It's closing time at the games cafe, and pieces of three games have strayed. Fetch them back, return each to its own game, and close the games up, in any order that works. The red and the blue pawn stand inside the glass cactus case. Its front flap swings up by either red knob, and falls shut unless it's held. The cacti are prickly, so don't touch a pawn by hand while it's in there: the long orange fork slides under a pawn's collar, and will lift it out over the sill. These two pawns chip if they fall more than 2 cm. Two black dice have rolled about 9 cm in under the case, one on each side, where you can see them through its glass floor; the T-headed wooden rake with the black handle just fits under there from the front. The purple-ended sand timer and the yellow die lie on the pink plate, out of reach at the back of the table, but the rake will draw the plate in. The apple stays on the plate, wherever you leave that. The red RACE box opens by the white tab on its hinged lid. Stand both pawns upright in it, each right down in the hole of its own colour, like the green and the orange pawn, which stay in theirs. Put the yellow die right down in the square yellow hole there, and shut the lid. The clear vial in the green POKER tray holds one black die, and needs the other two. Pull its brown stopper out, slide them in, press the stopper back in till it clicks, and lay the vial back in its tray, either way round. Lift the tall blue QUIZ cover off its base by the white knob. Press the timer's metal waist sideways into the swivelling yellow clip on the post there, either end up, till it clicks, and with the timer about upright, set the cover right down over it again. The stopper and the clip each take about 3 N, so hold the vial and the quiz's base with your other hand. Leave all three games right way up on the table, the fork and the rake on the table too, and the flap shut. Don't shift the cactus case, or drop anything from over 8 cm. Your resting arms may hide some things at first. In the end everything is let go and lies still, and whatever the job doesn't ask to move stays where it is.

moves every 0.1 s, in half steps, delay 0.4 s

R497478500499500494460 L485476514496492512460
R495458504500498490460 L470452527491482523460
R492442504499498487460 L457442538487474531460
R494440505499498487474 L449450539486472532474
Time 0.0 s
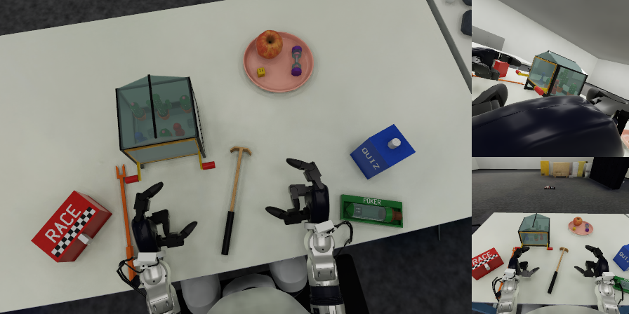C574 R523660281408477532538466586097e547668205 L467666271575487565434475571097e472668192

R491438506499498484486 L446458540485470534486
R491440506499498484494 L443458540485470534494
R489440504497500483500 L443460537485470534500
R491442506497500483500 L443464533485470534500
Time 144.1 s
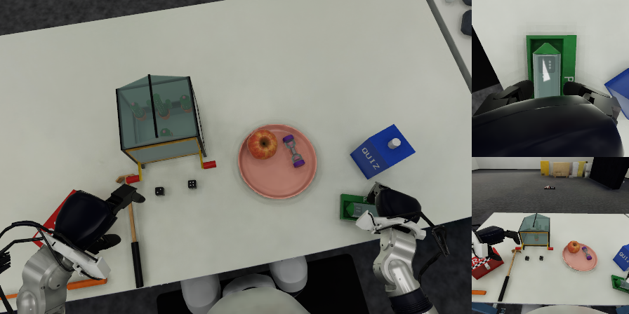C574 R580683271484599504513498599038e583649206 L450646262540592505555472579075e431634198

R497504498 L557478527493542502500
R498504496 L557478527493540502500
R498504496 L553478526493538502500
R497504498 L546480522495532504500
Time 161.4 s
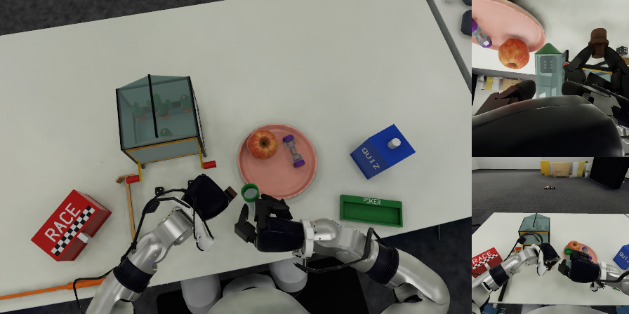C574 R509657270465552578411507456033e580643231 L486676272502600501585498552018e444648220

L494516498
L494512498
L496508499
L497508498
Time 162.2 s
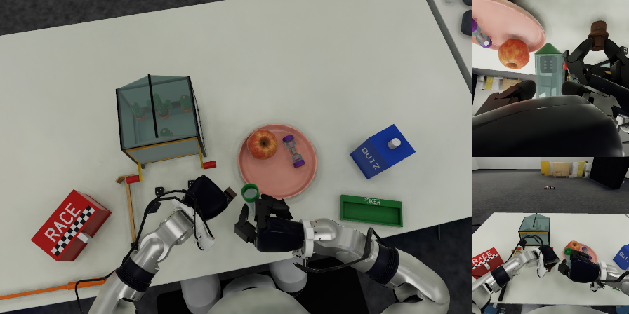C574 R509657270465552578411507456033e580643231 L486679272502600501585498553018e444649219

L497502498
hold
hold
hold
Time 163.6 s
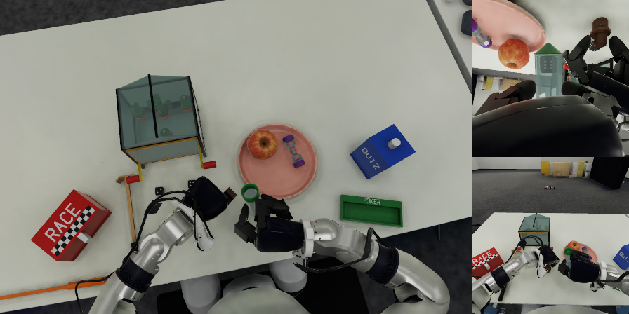C574 R509657270465552578411507456033e580643231 L485680272501600500585499553033e444649219

L500500500500500500505
L502500501500500500505
L502500501500500500505
L502462501503502500505
L502426504504504501505
L507432518507510500505
L507464530510514500505
L506490536510516503505
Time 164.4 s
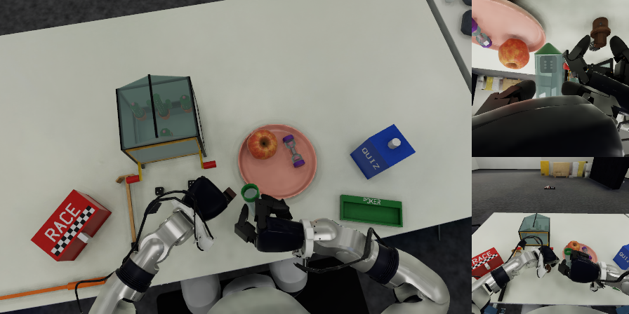C574 R509657270465552578411507456033e580643231 L485680272500600501585500553035e444649219

L506496539510518503500
L508500540512518504500
L506502542512518504500
L506504542512518504500
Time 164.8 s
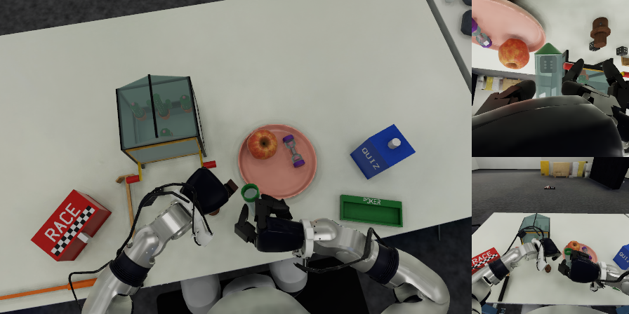C574 R509657270465552578411507456033e580643231 L486670276499600507588498548036e444645223

L505504544512518504500
L503506530517522507500
L501508518521528508500
L501512496518526509500
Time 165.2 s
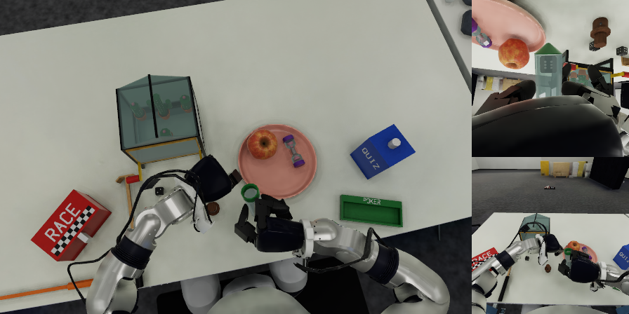C574 R509657270465552578411507456033e580643231 L487669284498599515593496537036e446641229

L496512485512518507500
L498510479509514502500
L501508481507510500500
L501506486506508502500
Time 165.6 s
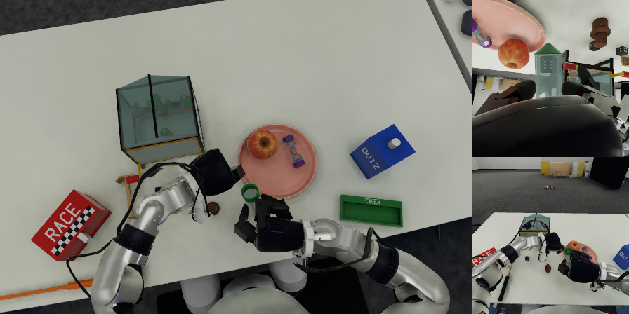C574 R509657270465552578411507456033e580643231 L488671288497597526597497523036e449639232

L501504486506508502500
L498504486506506502500
L498506486507506500500
L500502493506504499500
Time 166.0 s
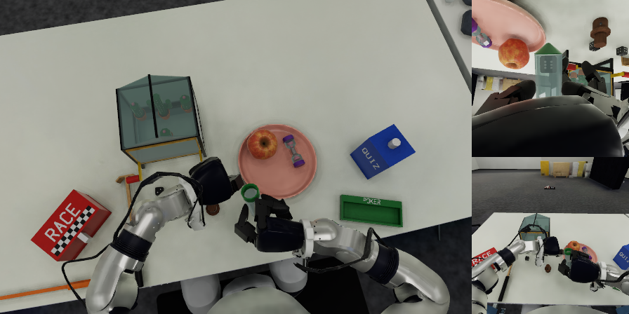C574 R509657270465552578411507456033e580643231 L488673285497595531599498514036e447640230

hold
hold
hold
hold
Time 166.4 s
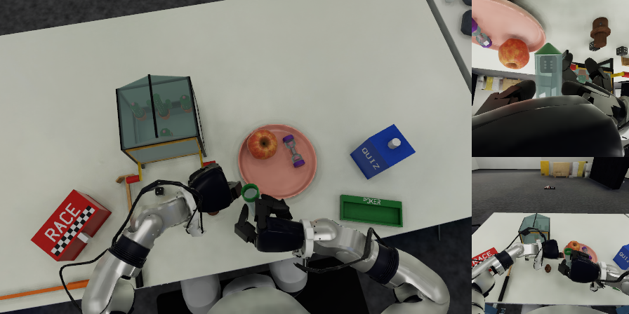C574 R509657270465552578411507456033e580643231 L488674282497594535599499510036e445641228

L474504508
L450510518498502499500
L431514523
L433514523499504502500
L451512513
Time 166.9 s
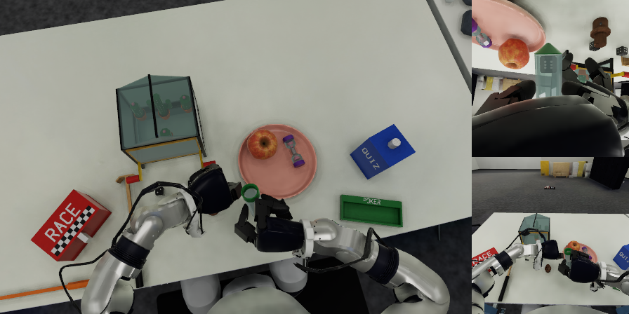C574 R509657270465552578411507456033e580643231 L487674283499593536600498509036e445640228

L461520509
L470524507
L474520508
L486520505
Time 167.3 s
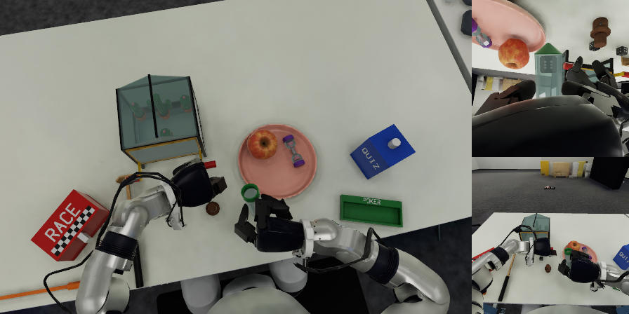C574 R509657270465552578411507456033e580643231 L477676286499593536600498508036e444637229

L495520504
L499520504
L497514500
L497514500
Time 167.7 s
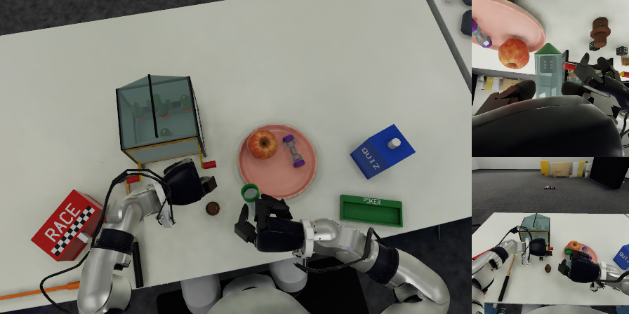C574 R509657270465552578411507456033e580643231 L473679287499594535600498507036e445637230

L497516500
L496520499
L496520499
L498512499
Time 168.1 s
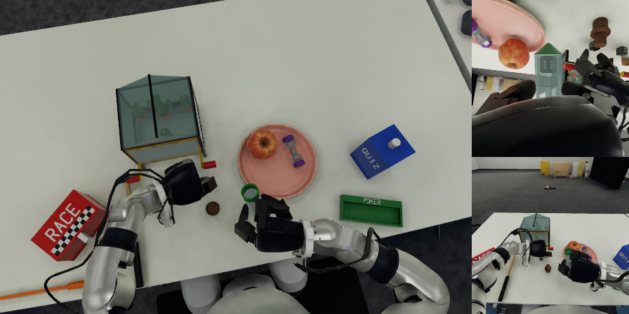C574 R509657270465552578411507456033e580643231 L473682288499593536600498507036e446638231

L498508499
L498504499
hold
hold
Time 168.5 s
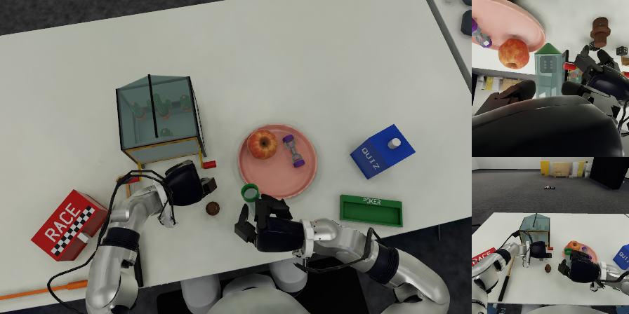C574 R509657270465552578411507456033e580643231 L472685288499593536600498507036e447639231

L500502500499500502462
L500502500500500500462
L499500502500500500476
L499500502500500500486
L500500500499500502486
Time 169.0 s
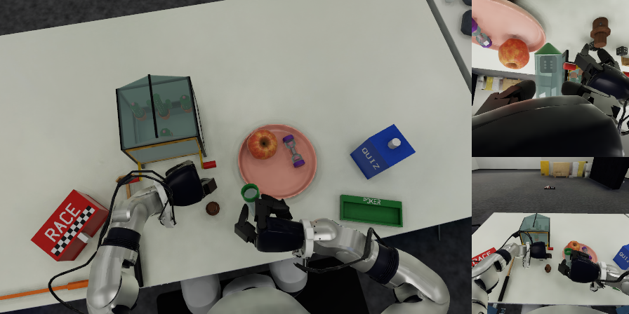C574 R509657270465552578411507456033e580643231 L472685288499594535600498507031e448639231

L500500500499500502486
hold
hold
hold
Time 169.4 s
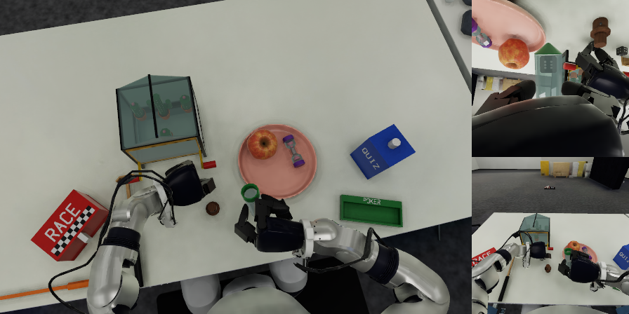C574 R509657270465552578411507456033e580643231 L472685288499593535600498507018e448639231

hold
L500472500
L500444500
L511402498496502492490
L520378497492500487490
L526368492487500483490
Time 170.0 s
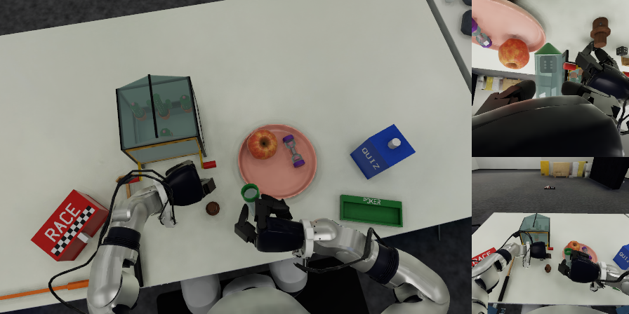C574 R509657270465552578411507456033e580643231 L472685288498594535600499508018e447638231

L530366490484500481490
L531364488483500480490
L528366489481498479490
L532396487483496480490
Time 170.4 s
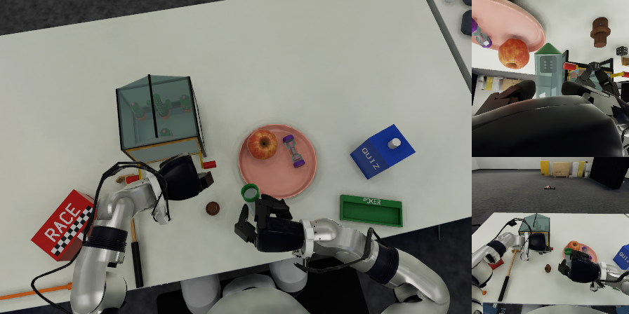C574 R509657270465552578411507456033e580643231 L472669288499595531600499508018e444632231

L538428486486498482490
L545448486486498485490
L547448487488498486490
L555464486488498486490
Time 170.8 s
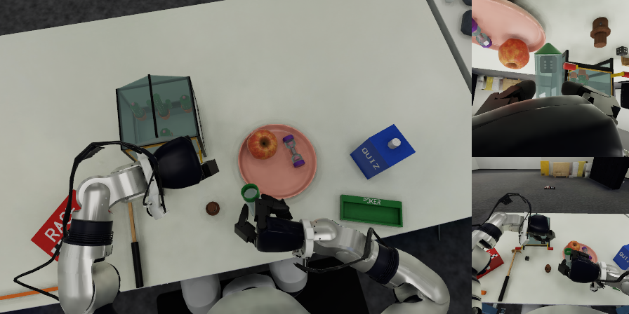C574 R509657270465552578411507456033e580643231 L477646286506597522599492510018e445622234

L562480483489498487490
L566490484491498488490
L563492485491498488490
L542494491492498491490
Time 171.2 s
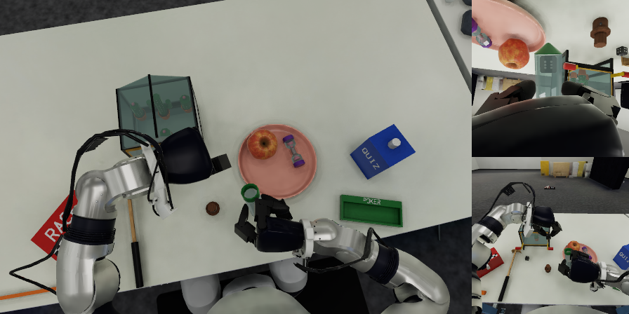C574 R509657270465552578411507456033e580643231 L484637284511598514598487512018e446619235

L532502491493498492490
L527510490495498494490
L528512489496498492490
L524510491498498493490
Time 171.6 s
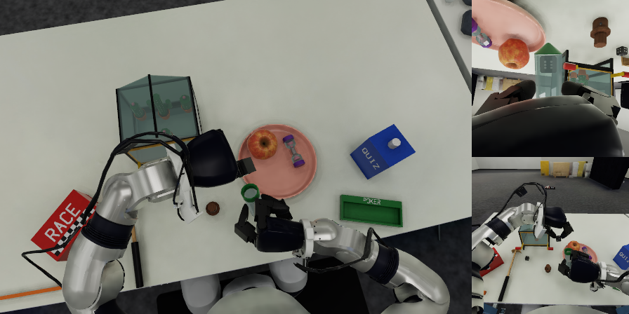C574 R509657270465552578411507456033e580643231 L495636281516598509598483513018e447620236

L521506495499498494490
L518504496
L514504498499498494490
L512504497
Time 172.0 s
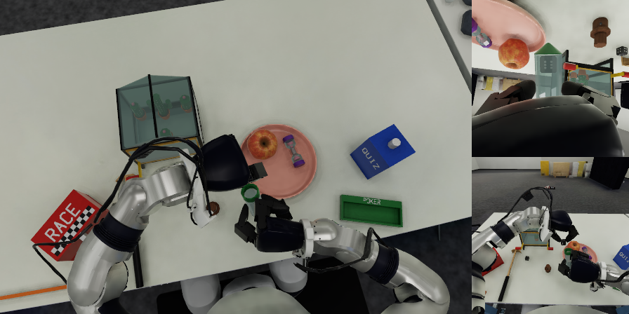C574 R509657270465552578411507456033e580643231 L500638279518598505597482514018e448622236

L514504498
L511502498500498497490
L507500500
L503498502
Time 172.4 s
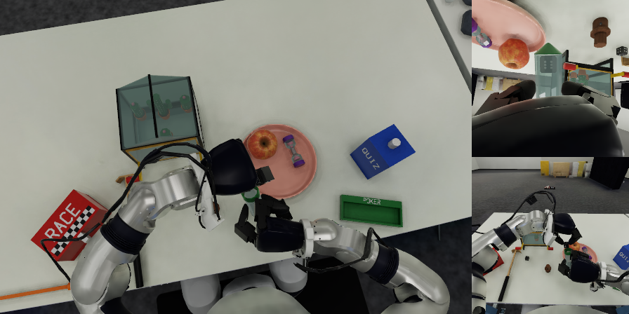C574 R509657270465552578411507456033e580643231 L503640278519598504597481514018e448623237

L502496501
L500496503
L499496502
L499496502
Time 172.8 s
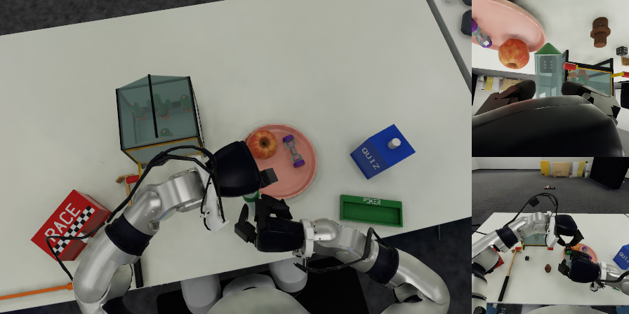C574 R509657270465552578411507456033e580643231 L504641277519598504597480514018e449624237

L499496502
L499496502
hold
hold
hold
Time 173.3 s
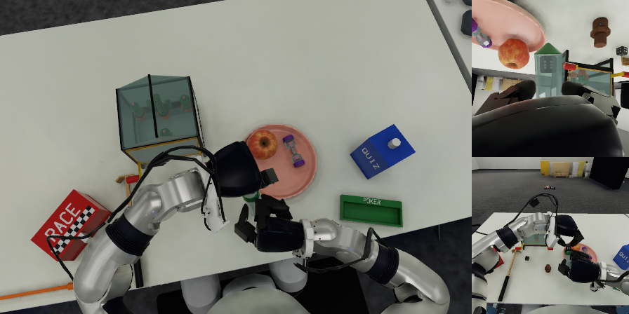C574 R509657270465552578411507456033e580643231 L505641277520598503597480515018e449624237

hold
L500502500
L500504500
L501506498
L503506500
L504510498
L504514495
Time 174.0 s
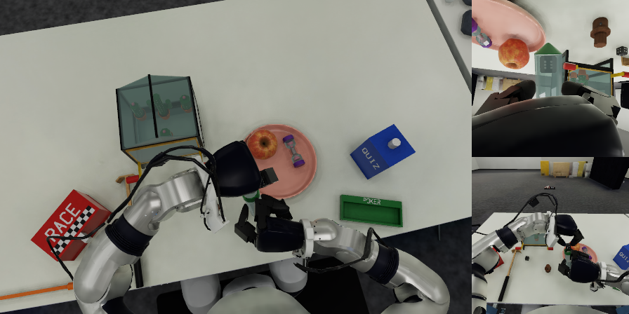C574 R509657270465552578411507456033e580643231 L505641277520598504597479515018e449624237

L505518494
L505518494
L504512498
L504506498
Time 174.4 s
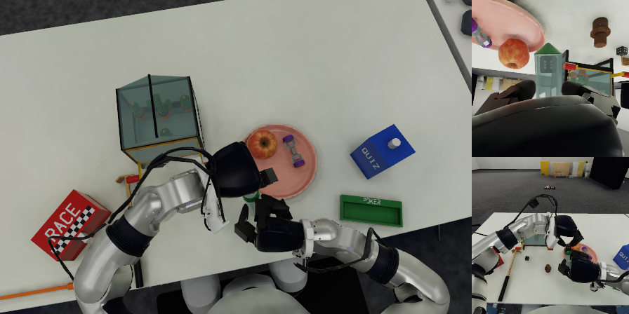C574 R509657270465552578411507456033e580643231 L505642277521598504597479515018e449625237

L503502500
L504502498
L502502497
L502502497
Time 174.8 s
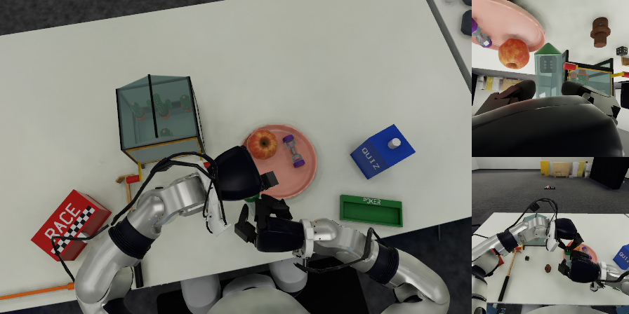C574 R509657270465552578411507456033e580643231 L505644277521598504597479515018e448626236

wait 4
L501500498498500499514
L500500500498500499513
L501500498498500499510
L500500500498500499507
L500500500498500499506
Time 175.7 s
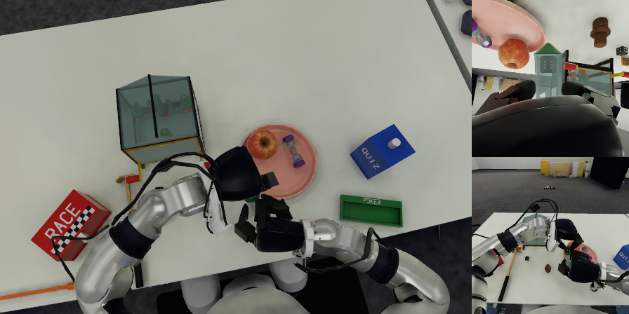C574 R509657270465552578411507456033e580643231 L505644276520598504597479515018e448626236

L500500500498500499505
L494474508500500500505
L487448518500500500505
L475454531506500502505
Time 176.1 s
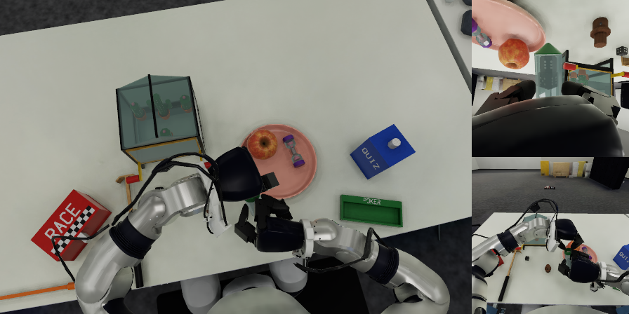C574 R509657270465552578411507456033e580643231 L505644276521598504597479515020e448626236

L466476539510500503505
L462492544512498504500
L460494548515498506500
L444494538518498509500
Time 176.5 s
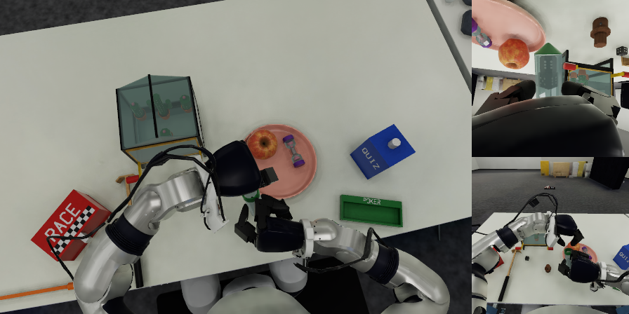C574 R509657270465552578411507456033e580643231 L504639278520598504597479515021e449624237

L426498530522500511500
L422498522522500511500
L418500509521500513500
L417500498521500513500
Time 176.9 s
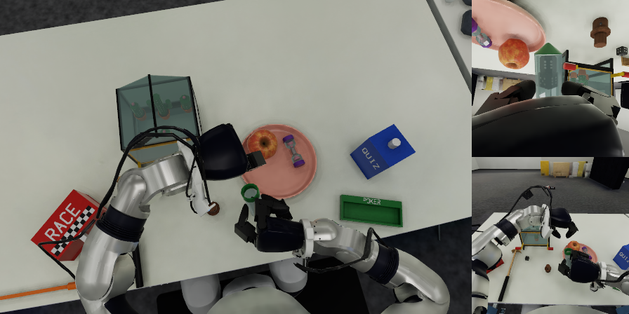C574 R509657270465552578411507456033e580643231 L498638286519598511597480514021e451621238

L419502492520500510500
L437516488517500510500
L451526486517500510500
L457530484517500510500
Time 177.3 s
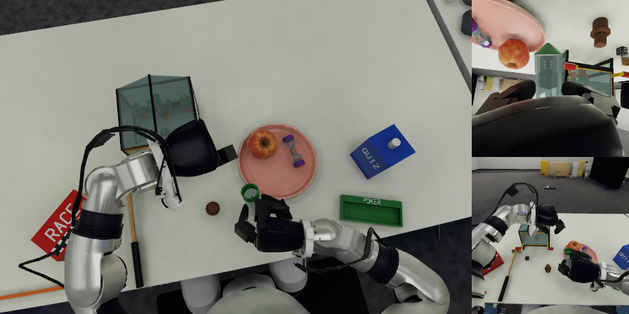C574 R509657270465552578411507456033e580643231 L484638289513596523598484512021e447619236

L458528486520500510500
L466534485520500510500
L475540484518500509500
L480544483518500509500
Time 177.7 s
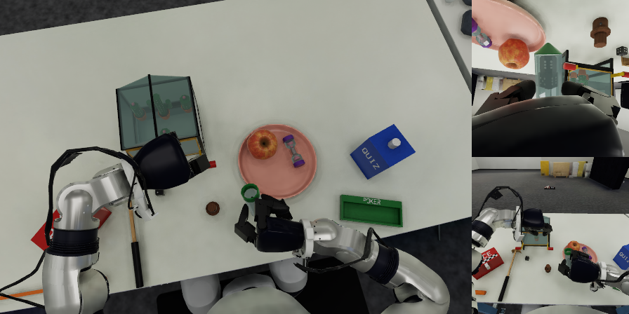C574 R509657270465552578411507456033e580643231 L473642286509594532598487512021e441621230

L479542485518500509500
L479542485517500510500
L481542486517500510500
L482544484518498509500
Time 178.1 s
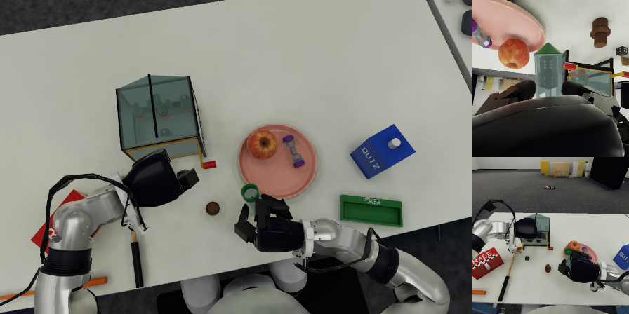C574 R509657270465552578411507456033e580643231 L467650283505591540599490511021e436626223

L479546485518498509500
L486524492514500508500
L488520496514500508500
L488526493510500507500
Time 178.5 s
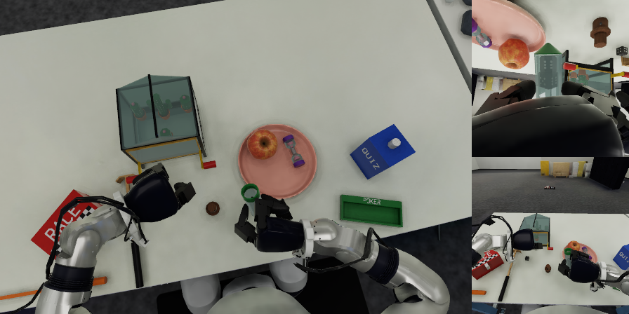C574 R509657270465552578411507456033e580643231 L464659279501588547599493510021e434631216

L484532491510498507500
L488526493508500506500
L489522494506500505500
L491520496505500506500
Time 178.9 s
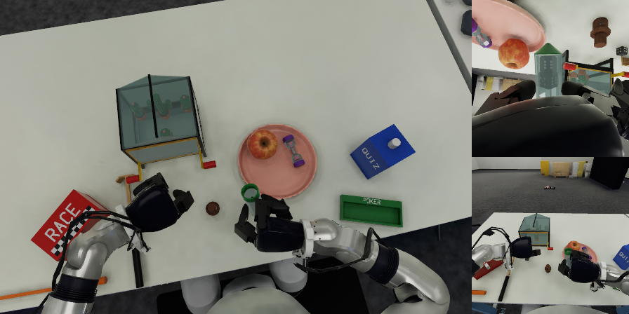C574 R509657270465552578411507456033e580643231 L462665277499584554599495510021e433635212

L492520494504498505500
L492520494
L495518494503500502500
L495516494
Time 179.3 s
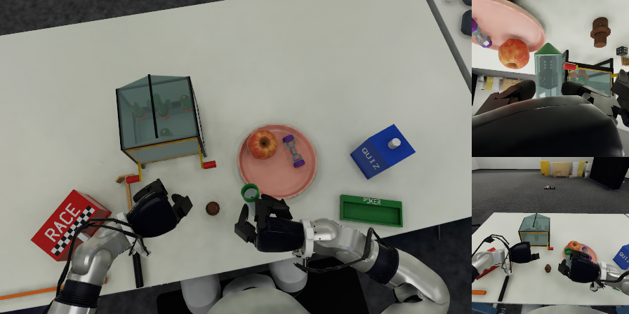C574 R509657270465552578411507456033e580643231 L461670276498582557599496510021e433637209

L495512496
L497506498
L497506498
L497504498
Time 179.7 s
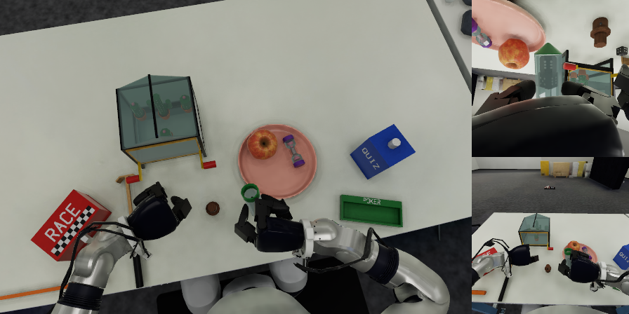C574 R509657270465552578411507456033e580643231 L460673275496581559599497510021e433638208

L497504498
L498504496
L497504498
L500502497
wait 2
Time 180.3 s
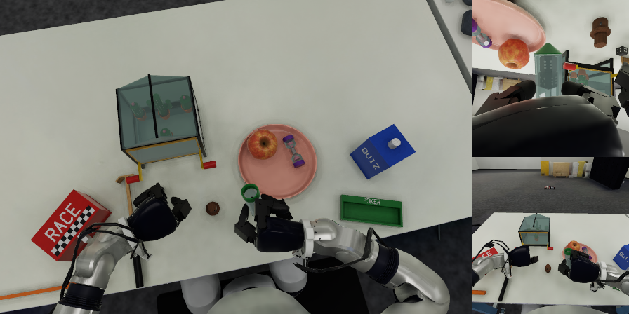C574 R509657270465552578411507456033e580643231 L459673275496580559599497510021e433638208

hold
hold
L489504512500500503519
L480508520502500501519
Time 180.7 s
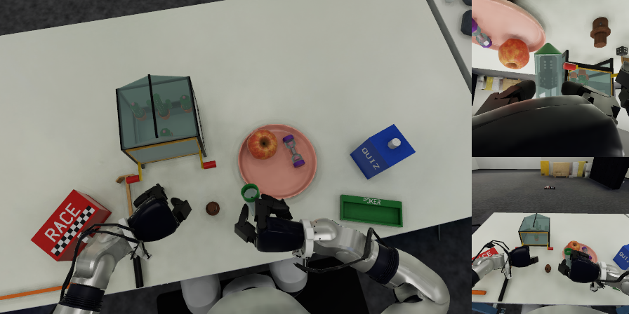C574 R509657270465552578411507456033e580643231 L460674274496580559599498510021e433638208

L474510528500500500516
L474512528500500500511
L473520530499500502508
L473526527499500502507
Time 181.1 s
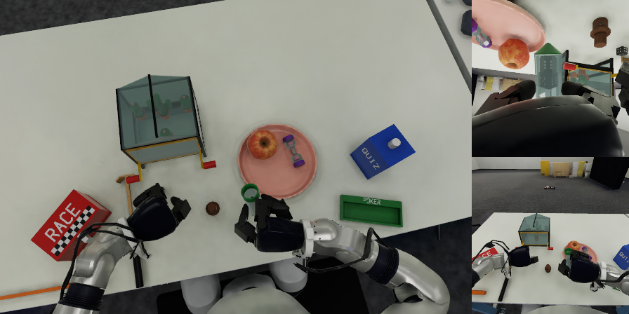C574 R509657270465552578411507456033e580643231 L458674276495580560599498510027e433638209

L476524522499500502506
L484524511499500502505
L494522505500500500505
L499520504500502500505
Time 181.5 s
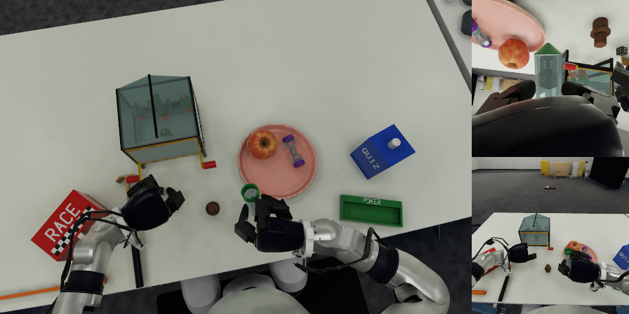C574 R509657270465552578411507456033e580643231 L454676281495580560599498510034e435639213

L500514503500502500505
L502512501500500500505
L503510502502500501505
L503516502500502500505e504496511
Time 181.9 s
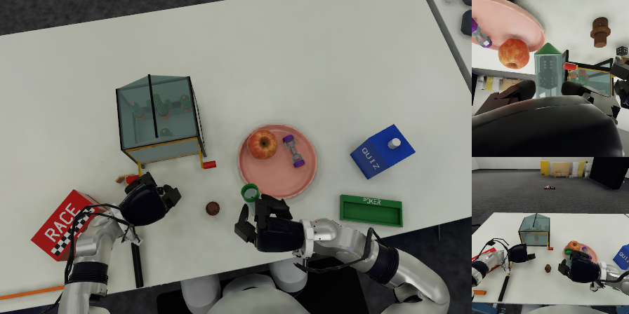C574 R509657270465552578411507456033e580643231 L452681283495580560599499511035e437641217

L502518501500502500505e503496512
L503514500500500497505
L503506502
L505500504
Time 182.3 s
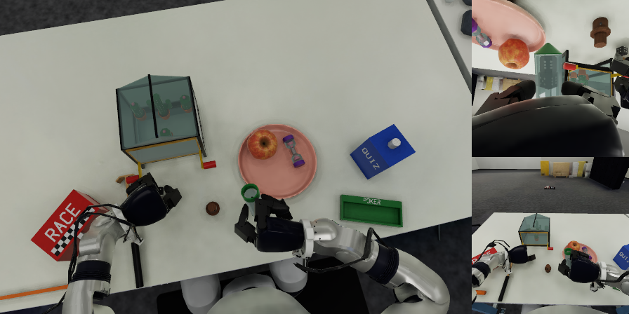C574 R509657270465552578411507456033e580643231 L451683283494580560599499511035e438642218

L504500501
L505496504
L505496504
hold
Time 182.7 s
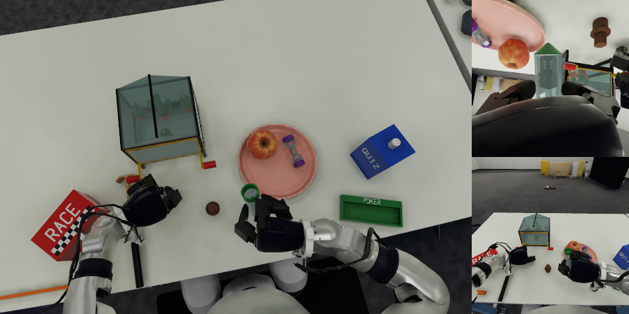C574 R509657270465552578411507456033e580643231 L451685283494580560599499511036e439641219

hold
hold
L502500501500500500462
L500500500500500500462
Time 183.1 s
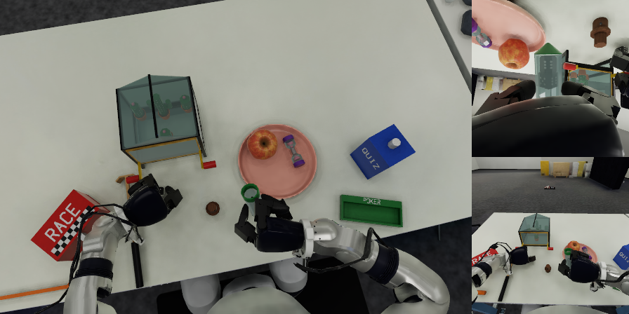C574 R509657270465552578411507456033e580643231 L452685283495580560599499511036e439641219

L500500500500500500476
L500500500500500500486
L500500500500500500486
L500500500500500500486
